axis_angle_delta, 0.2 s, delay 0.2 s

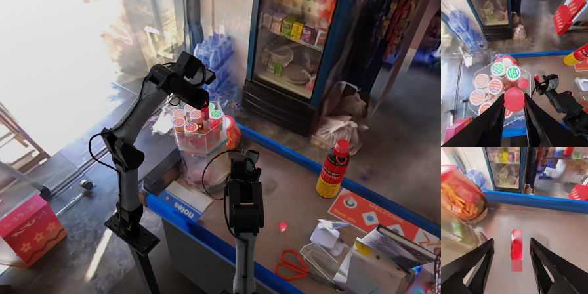R 471 52 76, 85 24 -48, 27 -96 -2, 60. L 397 223 380, 63 -3 -78, -4 -100 0, 32. Camera -332 -415 1198, 54 41 -74, 61 -79 0

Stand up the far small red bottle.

right position: 0.0 -0.5 -2.0; rotation: -0.33 0.20 -0.92 2.0; gripper: 6.0
left position: 0.3 0.4 0.4; rotation: 0.18 -0.92 0.34 1.3; gripper: 2.6
